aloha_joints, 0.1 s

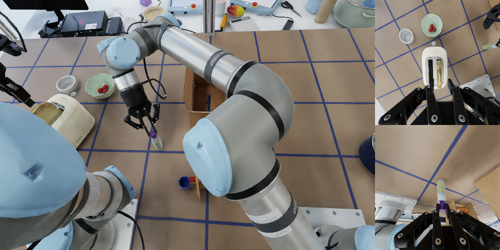R joints 135 -36 43 -58 -82 11, 343 202 118, -55 -33 -77, 51 -86 0, 21. L joints -43 -75 -111 -83 90 72, 358 567 286, 0 1 -100, -41 -91 -1, 41. Camera 1 -2 775, 49 10 -87, 6 -100 -8
[-0.745, -1.315, -1.942, -1.450, 1.568, 1.252, 0.47, 2.348, -0.630, 0.746, -1.020, -1.429, 0.201, 0.24]

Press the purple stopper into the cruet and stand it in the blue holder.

[-0.745, -1.315, -1.942, -1.450, 1.568, 1.252, 0.47, 2.349, -0.642, 0.769, -1.033, -1.428, 0.201, 0.00]
